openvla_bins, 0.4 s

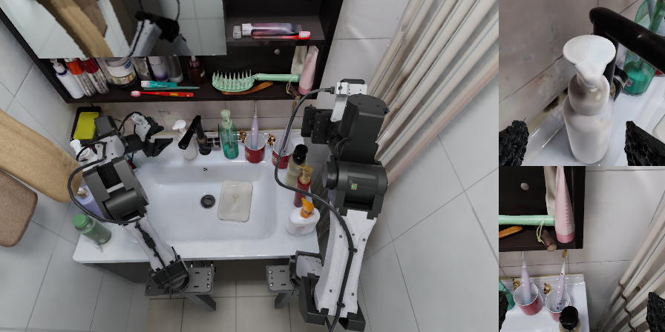R 183 -121 619, 7 -59 80, 100 6 -4, 94. L -297 -110 983, 72 -31 62, 62 69 -37, 64. Camera 946, -1 -53 -85

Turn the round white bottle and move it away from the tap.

128 128 128 128 128 128 255 129 129 129 128 128 128 177
